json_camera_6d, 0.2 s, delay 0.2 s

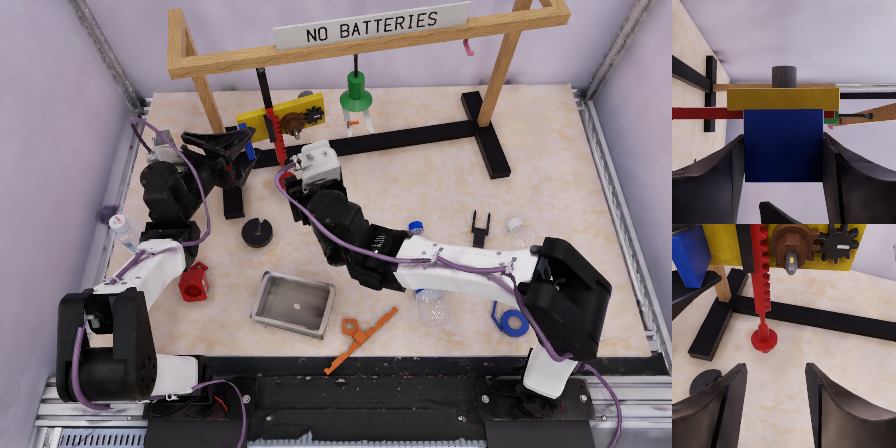R -49 -75 859, -34 -73 59, 93 -34 12, 42. L -159 -149 886, 44 -79 43, -4 -49 -87, 50. Camera 960, -4 -49 -87
{"right": {"position": [-0.049, -0.075, 0.859], "rotation": [-0.116, -0.590, -0.799, 0.932, -0.343, 0.118], "gripper": 0.042}, "left": {"position": [-0.159, -0.149, 0.886], "rotation": [-0.898, -0.365, 0.247, -0.039, -0.492, -0.870], "gripper": 0.050}}

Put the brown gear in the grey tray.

{"right": {"position": [-0.054, -0.111, 0.855], "rotation": [-0.041, -0.494, -0.869, 0.944, -0.304, 0.129], "gripper": 0.042}, "left": {"position": [-0.159, -0.149, 0.886], "rotation": [-0.898, -0.365, 0.247, -0.040, -0.491, -0.870], "gripper": 0.008}}
